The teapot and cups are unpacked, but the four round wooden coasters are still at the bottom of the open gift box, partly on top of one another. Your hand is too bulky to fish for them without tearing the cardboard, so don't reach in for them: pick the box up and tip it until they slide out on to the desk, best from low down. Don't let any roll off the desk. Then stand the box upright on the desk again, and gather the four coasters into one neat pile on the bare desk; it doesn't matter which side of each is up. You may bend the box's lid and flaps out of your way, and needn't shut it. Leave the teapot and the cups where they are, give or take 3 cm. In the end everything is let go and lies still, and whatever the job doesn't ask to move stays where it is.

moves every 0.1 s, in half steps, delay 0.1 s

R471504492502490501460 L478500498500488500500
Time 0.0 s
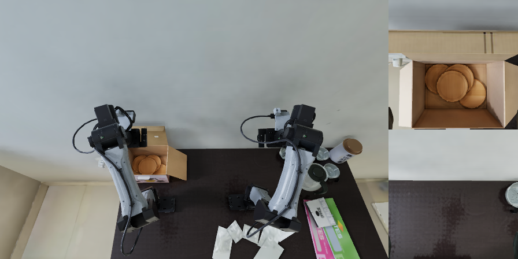C560 R577672341498588547600501502098 L440673338500589546600499501098

R440508486505482504460 L457500496500478500500
R447508486503484502465 L461500497500480500500
R442504480506486505486 L457500496500478500500
R438502482508486506492 L452498496500478500500
R421510478508480506500 L439496493500470500500
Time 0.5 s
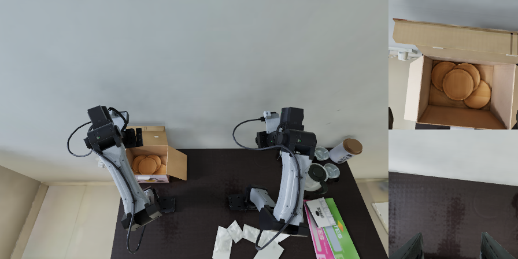C560 R567673339490588547599503516046 L434674337496590544599499512098

R441504484508488506500 L454494497502478501500
R446504485508492506500 L455492495503480502500
R442504490509490507500 L451490492503478502500
R424510486509482507500 L437490489503472502500
R446504491509492507500 L451490494503478502500
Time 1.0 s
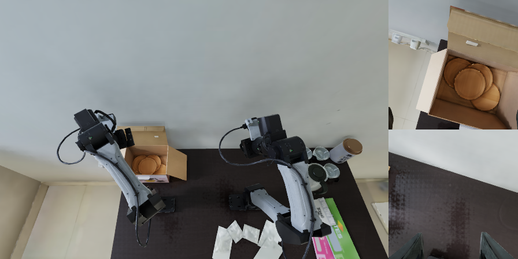C560 R550676334478586545593505536046 L424675334489591541595498530098

R448502495511494509500 L449490493503478502500
R440504496513492510500 L444490487503476502500
R423506490513482510500 L431490481503470502500
R447500496511492509500 L449490487503480502500
R448498502511492511500 L448492485503480502500
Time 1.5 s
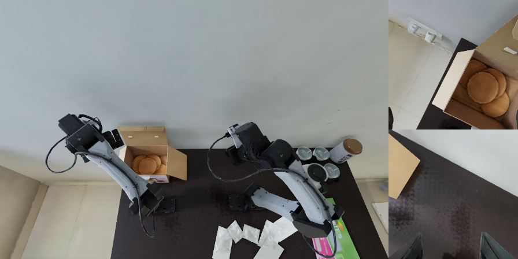C560 R536679330467585542585507553046 L413676331484592537588497547098

R439504500511488511500 L442494480502476501500
R421510494511480511500 L431496474502472501500
R412510492513476513500 L425500469500470500500
R411506496513476516500 L422504464500470500500
R413508497512476514500 L425504463500470500500
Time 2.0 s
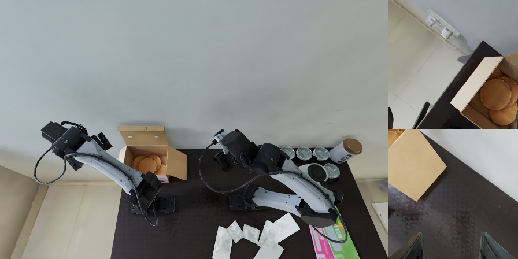C560 R523682326456581539575508566046 L402678325480593531577495563098

R413508497512474514500 L425508459498472499500
R413506495512472514500 L428510456500472497500
R411506490512468514500 L424512450500470497500
R432500492510474513500 L446506468500480500500
R432502489510472513500 L448508466500482500500
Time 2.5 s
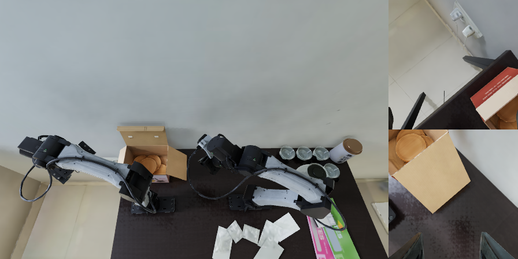C560 R508687325448578535563507577046 L388683315479595525562493578098

R429502487510468513500 L445512459500480497500
R415510481510462513500 L435520446499474494500
R406516480509456515500 L437526448499476494500
R401516477510452516500 L443524453499480494500
R412508479509456517500 L457514464500486497500
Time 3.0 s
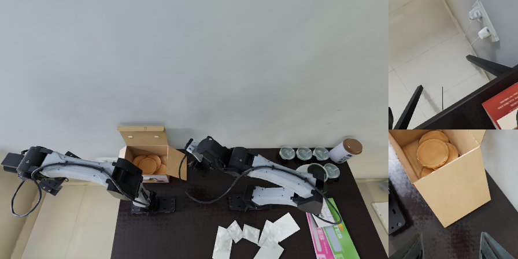C560 R496691323440575527548506588046 L379689306481596521549491587098

R410506475511454519500 L471502479500492500500
R409508474512450520500 L483494492
R422506476509456517500 L490490497
R417512475509454517500 L491490498
R413512472511448519500 L492492497
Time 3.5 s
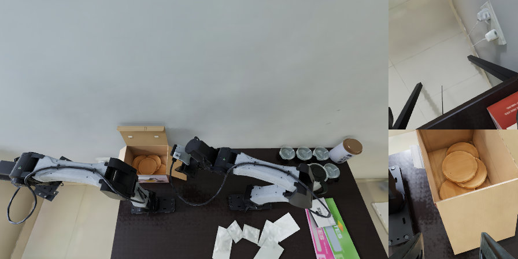C560 R482696321431571515525505597046 L375691303482596520545490589098

R429508477509458517500 L492492497
R432512477509466515500 L492492497
R436506478506476515500 L492492497
R433508478504480514500 L492492497
R439510480504484511500 L494494498
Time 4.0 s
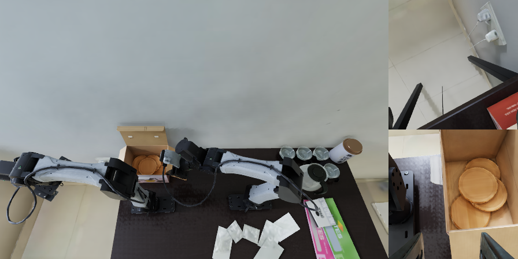C560 R471702319427568504507502600046 L375691303481596520545490589098

R453498486503488512500
R459490488503490512500
R460488489503492512500
R463490489503492510500
R463492489501494508500
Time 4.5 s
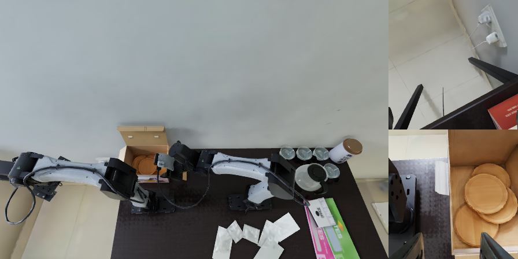C560 R465706317426568501503502600046 L374690303480596520545491589098

R465488493503494510500
R462484493501496511500
R464480494501496511500
R467478494501496511500
R472474496501498511500
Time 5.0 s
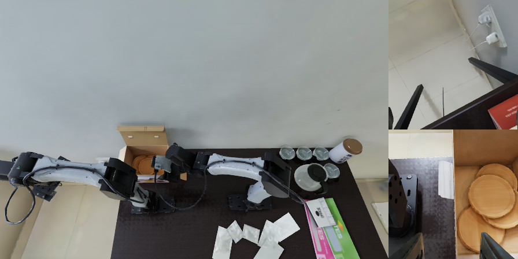C560 R462709316427568500502502600046 L374690303480596520545491589098

R475474496503498510500
R477474497503498510500
R478474498503498510500
R480476499503498510500
R480476499503498510500
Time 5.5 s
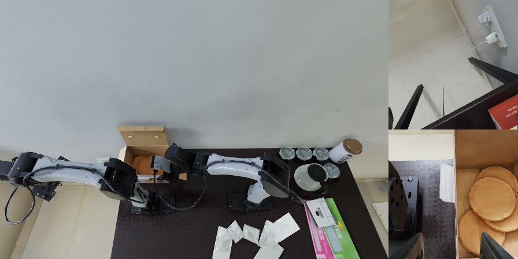C560 R461709316426568500501502600046 L374690303480596520545491589098

R480478499501498508500
R468492498501498508500
R457506499501498508500
R450520499501498508500
R448522497501500508500
R453514498503500510500
R460510499503502510500
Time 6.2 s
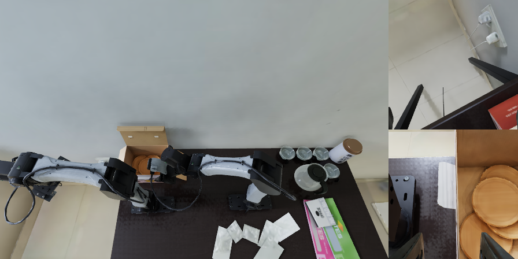C560 R457715316427569499500502600046 L374690303480596520545491589098

R466508501503502510500
R470506502503502510500
R477506500501502508500
R481510498499502507490
R484514498499502504490
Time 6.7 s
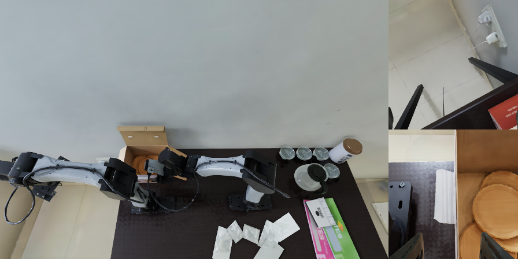C560 R453718316425566499500501600044 L374690303480596520545491589098

R485520496499500504495
R488520496499500502494
R491516495499500502494
R494510495
R494506495
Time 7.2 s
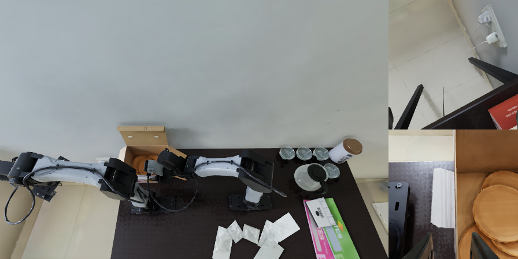C560 R452720316425566499500501600031 L374690303480596520545491589098

R494506495
R494506495
R494506495
R494506495
R494506495
R494506495
R494506498500502503481
R494506501500502503481
R494506501499502502478
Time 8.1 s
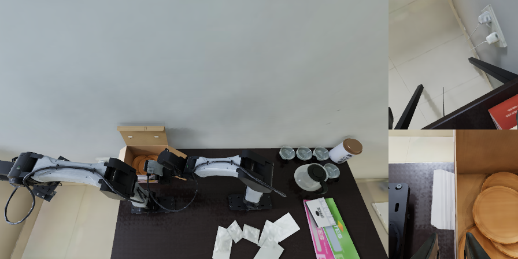C560 R452720316425566499500501600018 L374690303480596520545491589098

R496504502499500502487
R496504499
R496504499
R496504499
R496504499
R496484499
R496462499
R504424498498500499499
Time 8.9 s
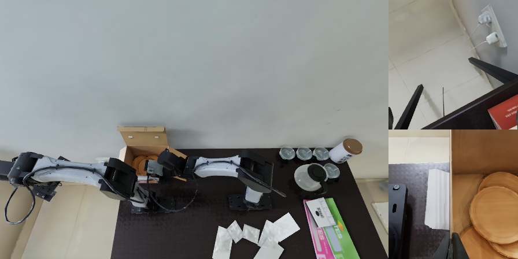C560 R452720317425566501501500600002 L374690303480596520545491589098

R515390497
R548370497
R579354496502498507499
R563368494504498511499
R565394498504498514499
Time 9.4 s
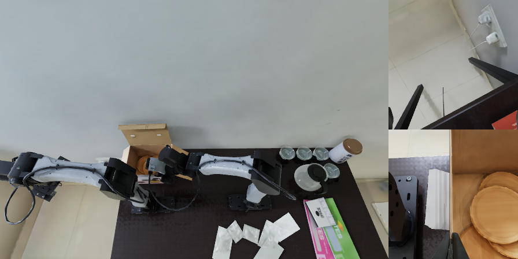C560 R459710315429571499502503600001 L374690303480596520545491589098

R562428498507496511499
R568446498505496509499
R567450497505496509499
R555452495507494511499
R542454495508494512499
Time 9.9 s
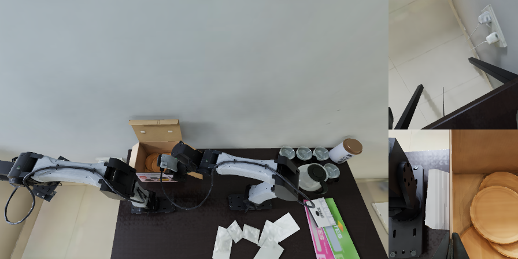C560 R471704315429571499503504600002 L374690303480596520545491589098

R535458497508494512499
R530460498508494512499
R527458498507494513499
R522456497509494515499
R522456497509494515499
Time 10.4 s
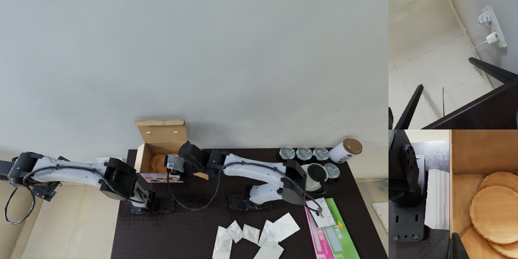C560 R477704314430571499503504600002 L374690303480596520545491589098

R522456497509496515499
R517458498509496515499
R511458499507496513499
R506458502507496513499
R503458502507496513499
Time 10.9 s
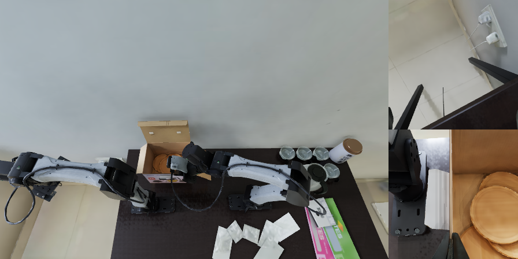C560 R479704314430571499502504600002 L374690303480596520545491589098

R503456502507496513499
R502456501509494515499
R502456501509494515499
R502456501509496515499
R502456501509496515499
R502456501509496515499
R531460496510496513499
R561464494510496513499
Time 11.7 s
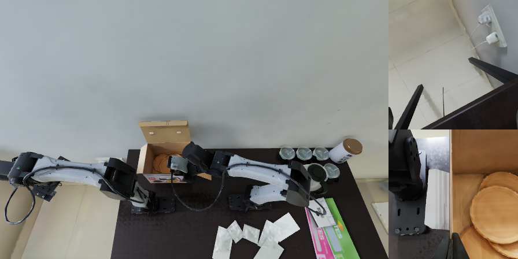C560 R480704314430571499502504600002 L374690303480596520545491589098

R586470489514496511499
R594472485515494510499
R590478480518492506499
R565480485515492507499
R566488481520490503499
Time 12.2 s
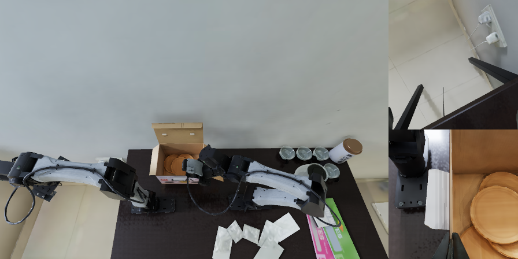C560 R495704311429570502502499600002 L374690303480596520545491589098

R570494479528488500499
R582496473532486498499
R580496469543486494499
R571500465551484490499
R552502470557484486499
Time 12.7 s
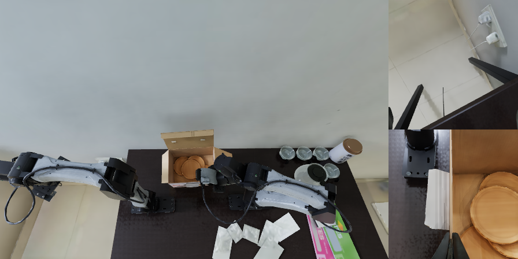C560 R508705304431572505494487599002 L374690303480596520545491589098

R538502487560492486499
R523498506563500488499
R516494515565506492499
R511496519565508495499
R509494520565510498499
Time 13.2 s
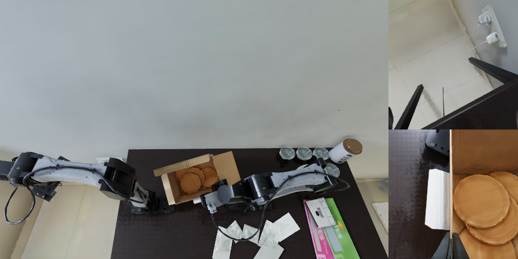C560 R513709292437577515470459586002 L374690303480596520545491589098

R509492520566510504499
R509492520566510507499
R509494520565508508499
R508494522567506509499
R507494521568502511499
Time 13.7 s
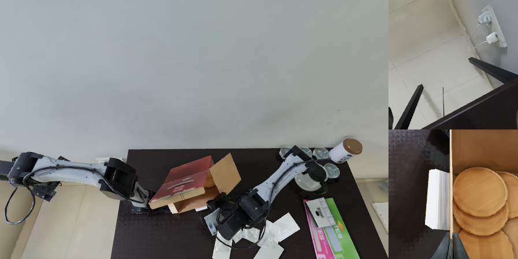C560 R514715285441573534459436566002 L374690303480596520545491589098

R506494518568498511499
R503492515568492513499
R503492512570488512499
R503492510568484511499
R501492506569480509499
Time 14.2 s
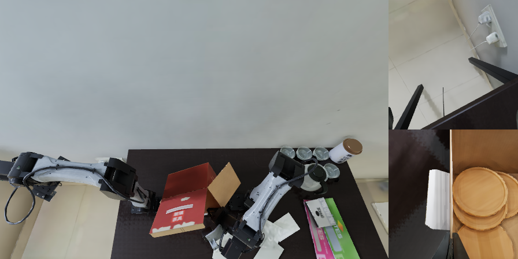C560 R515722279439561551454420539002 L374690303480596520545491589098

R501488506568478511499
R499486504568476511499
R498476509565476511499
R497468510560476512499
R494458513554478512499
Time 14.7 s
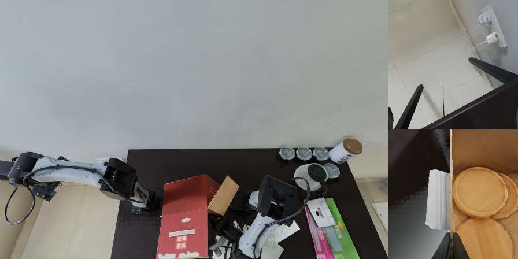C560 R516729275433544559450414508002 L374690303480596520545491589098

R495450516553478511499
R497448520552478508499
R498446522552478505499
R499444524554478502499
R499442527556478501499
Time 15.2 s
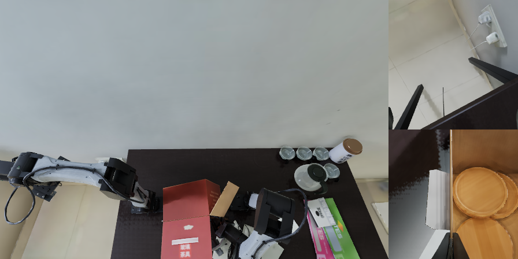C560 R517731274428534560453412495002 L374690303480596520545491589098

R499442530557480499499
R501440531557480499499
R501440531557480496499
R502438532558480495499
R501436534560482492499
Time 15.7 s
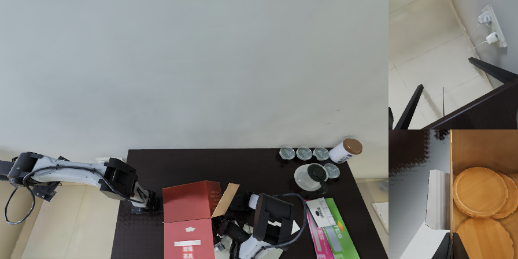C560 R518730278426527561454413482002 L374690303480596520545491589098

R500434533561480490499
R498434532563480488499
R495434529564480487499
R493432528565480485499
R490432525565480485499
